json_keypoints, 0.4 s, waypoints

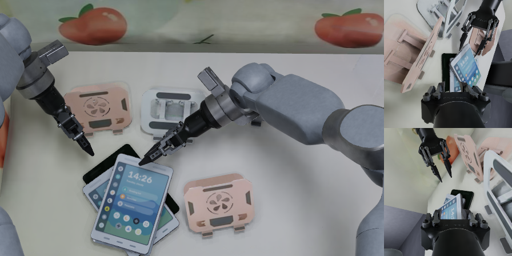R 404 122 60, -42 81 -41, 54 -14 -83, 54. L 423 247 75, -51 -44 -73, -59 -44 68, 39. Camera 94 18 1256, 30 0 -95, 0 -100 0
{"right": {"points": [454.5, 25.3, 109.2, 383.9, 127.5, 90.7, 423.6, 117.0, 29.1]}, "left": {"points": [484.2, 300.7, 162.9, 405.4, 234.2, 94.8, 440.2, 260.4, 54.7]}}

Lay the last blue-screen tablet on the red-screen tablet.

{"right": {"points": [472.8, 13.8, 169.9, 402.7, 116.3, 150.9, 442.4, 105.2, 89.2]}, "left": {"points": [484.3, 300.9, 162.9, 405.2, 234.1, 95.2, 440.7, 260.8, 54.3]}}
